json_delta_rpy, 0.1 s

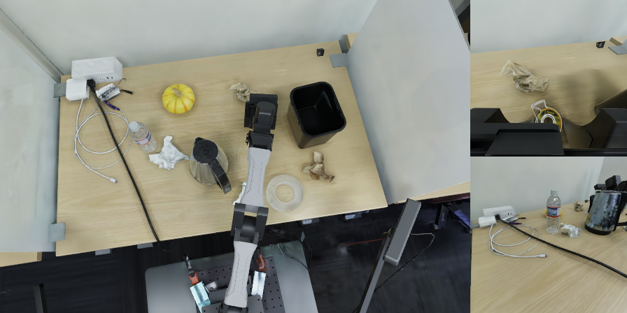R 645 -222 16, 78 -19 -59, -24 -97 -1, 62. Camera 188 -35 1070, 29 -6 -95, -19 -98 1

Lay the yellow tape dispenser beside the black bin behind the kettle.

{"arm": {"position": {"x": -0.5, "y": 0.3, "z": 7.4}}}
